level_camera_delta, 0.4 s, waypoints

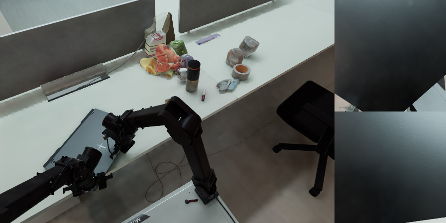R -190 839 495, -19 98 11, 54 2 84, 0. L -289 829 318, -6 99 16, 95 1 31, 47. Camera 852, 0 76 65, 100 0 0

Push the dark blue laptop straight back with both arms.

R493500514502502502500 L498502504501500500497
